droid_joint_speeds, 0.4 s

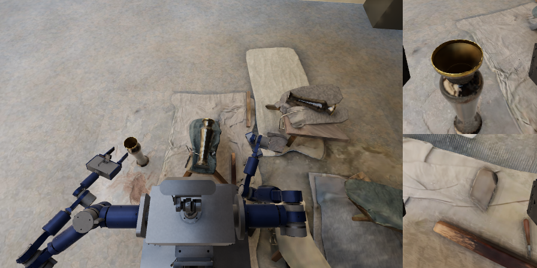R joints -75 105 109 -99 -28 91 48, 487 -385 228, 23 -25 -94, -93 -34 -13, 86. L joints -24 -37 65 -136 -20 6 -25, 399 454 393, 85 -35 -39, -39 -92 -3, 86. Camera -120 -44 1502, 50 1 -87, 0 -100 -1

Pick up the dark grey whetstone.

[0.03, -0.06, 0.15, 0.19, 0.13, -0.08, 0.02, 0.00, 0.00, 0.00, 0.00, 0.00, 0.00, 0.00, 0.00, 0.00]
